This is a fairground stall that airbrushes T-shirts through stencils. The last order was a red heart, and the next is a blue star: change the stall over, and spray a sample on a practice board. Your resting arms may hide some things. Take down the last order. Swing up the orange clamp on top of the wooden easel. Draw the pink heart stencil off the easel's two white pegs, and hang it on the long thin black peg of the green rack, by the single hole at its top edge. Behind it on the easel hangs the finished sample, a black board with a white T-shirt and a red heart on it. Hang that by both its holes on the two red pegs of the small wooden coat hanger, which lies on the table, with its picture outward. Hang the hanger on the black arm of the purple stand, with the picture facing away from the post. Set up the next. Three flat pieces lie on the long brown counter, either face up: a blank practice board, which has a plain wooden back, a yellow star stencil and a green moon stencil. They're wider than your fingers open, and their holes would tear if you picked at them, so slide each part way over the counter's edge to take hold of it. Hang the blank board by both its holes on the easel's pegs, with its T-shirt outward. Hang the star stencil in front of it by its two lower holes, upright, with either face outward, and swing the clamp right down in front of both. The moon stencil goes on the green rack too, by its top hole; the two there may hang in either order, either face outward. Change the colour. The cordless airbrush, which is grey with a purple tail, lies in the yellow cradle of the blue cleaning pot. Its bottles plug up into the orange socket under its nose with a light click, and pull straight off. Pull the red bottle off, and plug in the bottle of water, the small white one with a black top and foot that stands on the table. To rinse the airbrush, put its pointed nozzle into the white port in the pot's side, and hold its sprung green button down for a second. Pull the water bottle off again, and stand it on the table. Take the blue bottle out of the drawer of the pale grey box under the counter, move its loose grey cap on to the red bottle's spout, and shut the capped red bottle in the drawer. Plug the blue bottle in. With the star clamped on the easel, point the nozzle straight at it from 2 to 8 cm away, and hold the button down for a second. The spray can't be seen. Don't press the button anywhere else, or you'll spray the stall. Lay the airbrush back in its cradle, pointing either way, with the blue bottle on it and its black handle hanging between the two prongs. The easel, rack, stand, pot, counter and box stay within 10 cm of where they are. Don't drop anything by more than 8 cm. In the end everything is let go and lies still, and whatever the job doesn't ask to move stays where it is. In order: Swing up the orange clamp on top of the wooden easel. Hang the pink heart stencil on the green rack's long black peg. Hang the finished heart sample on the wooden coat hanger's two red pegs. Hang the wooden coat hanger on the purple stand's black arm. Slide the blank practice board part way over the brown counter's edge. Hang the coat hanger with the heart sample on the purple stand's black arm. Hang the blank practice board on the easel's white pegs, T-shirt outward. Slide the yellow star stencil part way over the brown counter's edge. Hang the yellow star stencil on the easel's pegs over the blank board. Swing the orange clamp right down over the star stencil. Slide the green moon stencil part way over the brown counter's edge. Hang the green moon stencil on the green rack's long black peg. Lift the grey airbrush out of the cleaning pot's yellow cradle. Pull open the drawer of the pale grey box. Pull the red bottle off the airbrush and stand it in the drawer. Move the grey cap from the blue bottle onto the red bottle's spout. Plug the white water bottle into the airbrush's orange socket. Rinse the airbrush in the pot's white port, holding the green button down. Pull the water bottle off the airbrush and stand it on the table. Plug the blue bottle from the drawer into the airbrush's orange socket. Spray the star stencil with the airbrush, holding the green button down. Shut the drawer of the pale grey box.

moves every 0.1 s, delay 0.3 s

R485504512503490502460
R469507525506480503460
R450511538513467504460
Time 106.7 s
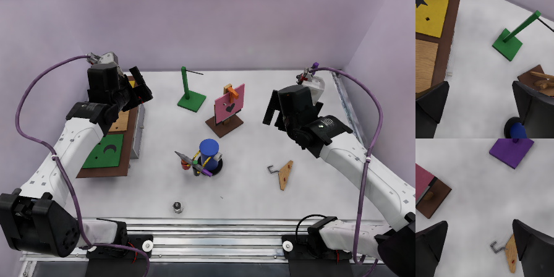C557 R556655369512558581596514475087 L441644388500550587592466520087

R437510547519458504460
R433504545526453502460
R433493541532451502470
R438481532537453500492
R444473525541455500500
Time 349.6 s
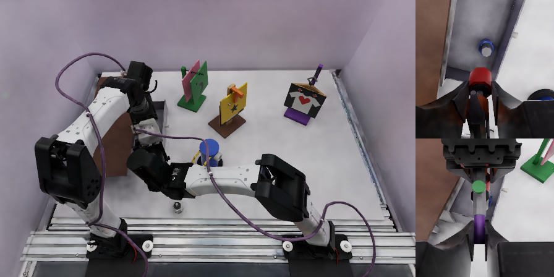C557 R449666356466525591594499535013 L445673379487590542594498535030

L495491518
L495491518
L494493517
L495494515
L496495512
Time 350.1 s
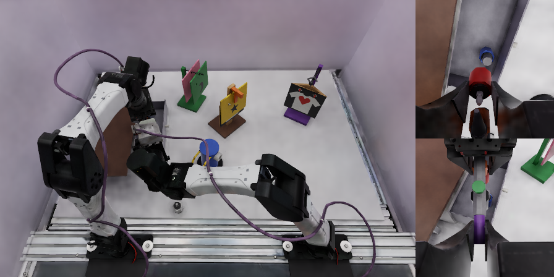C557 R449666356466525591594499535013 L443672384487590542594497535030

L498495508499500501490
L498497507
L497499507
L496500509
L496501510
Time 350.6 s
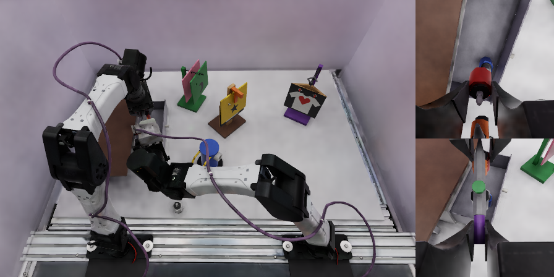C557 R449666356466525591594499535013 L441670389487590542594497535030

L497500508
L499498506
L500497503
L500497503
L500497502
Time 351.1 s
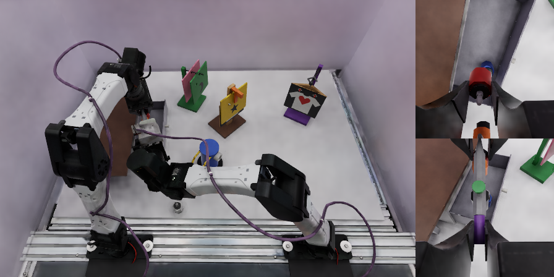C557 R449666356467525591594499535013 L440671392486590542594498535030

L500498502
L500498502
hold
hold
hold
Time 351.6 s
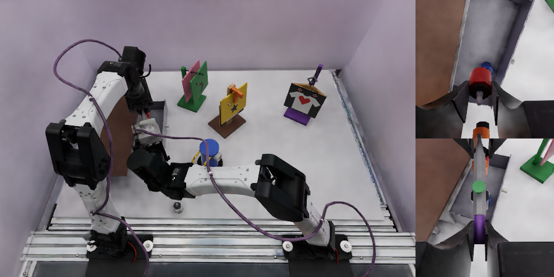C557 R449666356467525591594499535013 L440671393487590542594498535030

hold
hold
hold
hold
R508500500498496494490
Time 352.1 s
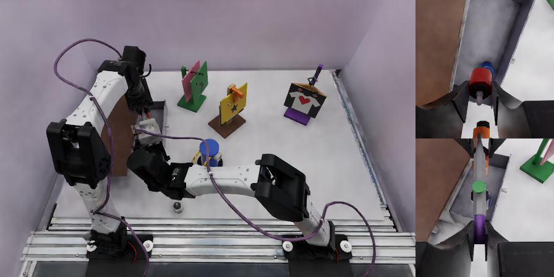C557 R449666356467525591594499535013 L440671392486590541594498535030

R517502499497491488490
R521503496495486485490
R520503493494482484490
R522500492493478485490 L501501502494507500490
R526502490492474484490 L503502505488514500490
R538499490492470484490 L504505513483522500490
R546492491491467486490 L505511515480527499490
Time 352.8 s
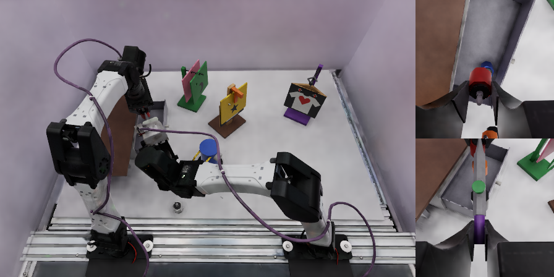C557 R456666353461533586589490544013 L440671393486590541594498534030

R554487490493466489490 L504517513484524499490
R557483486494464493490 L503519511489519498490
R556487476496463495490 L502515497493512498490
R554492468496462497490 L503507494497508498490
R548496462499463499490 L503510493498505499490
